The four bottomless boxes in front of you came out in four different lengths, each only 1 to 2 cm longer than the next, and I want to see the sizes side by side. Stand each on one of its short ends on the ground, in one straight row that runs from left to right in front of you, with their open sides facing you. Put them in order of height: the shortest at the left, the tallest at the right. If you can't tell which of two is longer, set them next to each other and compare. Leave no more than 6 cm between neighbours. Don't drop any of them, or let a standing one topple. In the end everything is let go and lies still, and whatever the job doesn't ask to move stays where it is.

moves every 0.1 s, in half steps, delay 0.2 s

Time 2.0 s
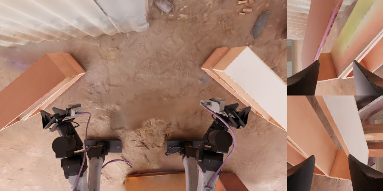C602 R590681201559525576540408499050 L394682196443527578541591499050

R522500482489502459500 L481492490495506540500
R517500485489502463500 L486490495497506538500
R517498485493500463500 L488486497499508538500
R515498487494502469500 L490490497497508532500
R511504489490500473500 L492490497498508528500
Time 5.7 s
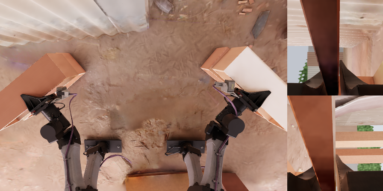C602 R611681216564500577498400501011 L373681212440500580499600500010

R502500506500500502490 L497504510498500498492
R502500506500500502490 L497504510498500498492
R502488506 L497492510
R502476506 L497480508
R502452506 L497456508
R500430504 L500434504
R498408502 L502414502
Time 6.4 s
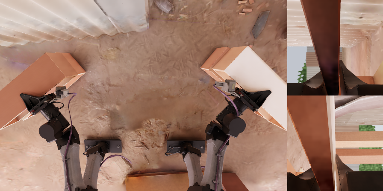C602 R611681216564502577500400502011 L373681212440502580501600498010

R496388498509498493490 L504394498509502507492
R495390494513498489490 L506396495513502509492
R495394494517498485490 L507400493519502512492
R493396493519498484490 L509402493521502514492
R493396493519498484490 L509402493521502516492
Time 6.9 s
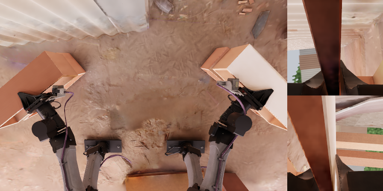C602 R612680217564512576507401510011 L372680214441513579507599490010

R493396493519498484490 L509402493521502516492
R493396493519498484490 L507402491521502516492
R495400494519500484490 L507404493521500514492
R497410494519500488490 L505414492519500514492
R498436494515502491490 L502438494515498511492
